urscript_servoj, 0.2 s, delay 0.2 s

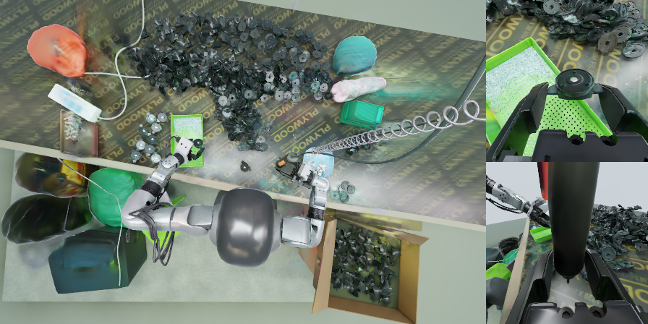R joints 4 -28 -13 -17 33 5 75, 198 -111 162, 36 93 -5, 92 -37 -12, 35. L joints 23 93 -3 -14 -71 -1 -16, 246 238 88, 64 -41 -65, -53 -85 2, 60. Camera 144 27 851, 6 1 -100, 11 -99 0
servoj([0.0728, -0.4969, -0.2309, -0.2979, 0.5694, 0.0943, 1.3152]) # right
rq_move(147) # right
servoj([0.4051, 1.6159, -0.0526, -0.2447, -1.2310, -0.0254, -0.2743]) # left
rq_move(68) # left

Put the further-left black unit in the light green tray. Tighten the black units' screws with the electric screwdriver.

servoj([0.0874, -0.5481, -0.2101, -0.2883, 0.6163, 0.0398, 1.2831]) # right
rq_move(255) # right
servoj([0.1118, 1.4714, -0.2068, 0.0096, -1.1584, 0.1698, -0.3370]) # left
rq_move(195) # left
